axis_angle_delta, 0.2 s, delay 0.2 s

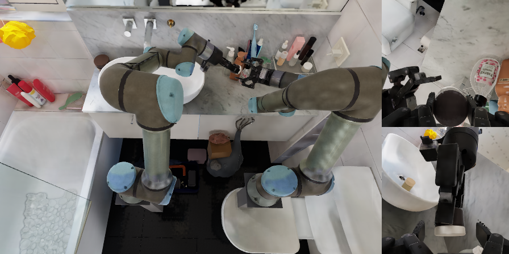R 544 -194 201, 54 79 -30, 73 -27 63, 75. L 551 -171 200, -1 -81 -59, 84 32 -44, 46. Camera -185 36 988, 45 1 -89, 2 -100 0

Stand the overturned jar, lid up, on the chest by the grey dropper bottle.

right position: 0.8 1.2 -0.6; rotation: -0.95 0.31 0.10 0.3; gripper: 3.4
left position: 0.0 0.0 0.0; gripper: 0.6
